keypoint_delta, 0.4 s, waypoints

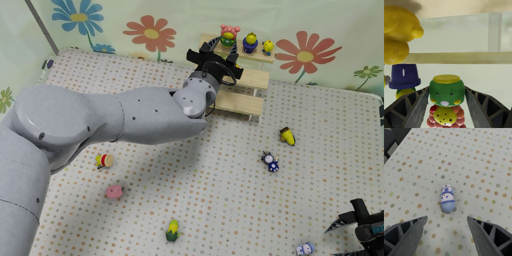R 313 752 82, -56 82 -10, -16 0 99, 45. L 90 640 557, 42 12 90, -91 -2 42, 40. Camera 819, 0 90 43, 100 0 0

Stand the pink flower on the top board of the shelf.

R494510498498499505500499497 L501503501517502492483501508
